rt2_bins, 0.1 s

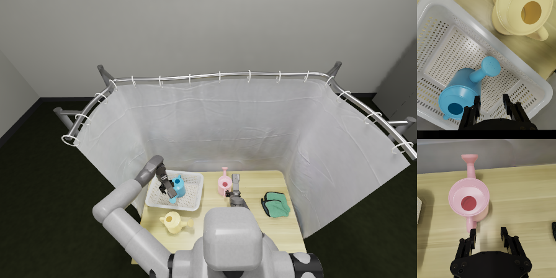R 439 -57 159, 66 -1 -75, -2 -100 0, 45. L 443 340 170, -6 -5 -100, -60 80 0, 41. Camera -95 60 1265, 66 2 -75, 1 -100 -2

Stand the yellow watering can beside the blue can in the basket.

0 129 117 130 127 126 129 96 118 131 128 124 132 142 108
